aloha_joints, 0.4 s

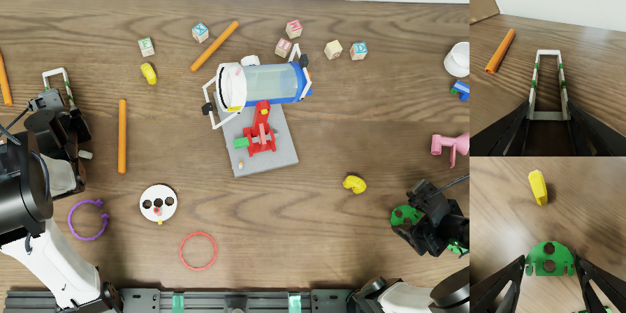R joints -56 88 41 -50 -29 -99, 178 -363 44, 34 36 -87, 67 -74 -5, 70. L joints 19 117 35 51 -1 0, 418 399 16, 80 30 -51, 34 -94 0, 50. Camera 40 33 856, 32 -3 -95, 0 -100 4
[0.335, 2.035, 0.611, 0.884, -0.013, -0.002, 0.49, -0.977, 1.539, 0.710, -0.868, -0.513, -1.733, 0.69]

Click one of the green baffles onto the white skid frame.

[0.335, 2.035, 0.611, 0.884, -0.013, -0.002, 0.08, -0.977, 1.522, 0.730, -0.878, -0.518, -1.733, 0.29]
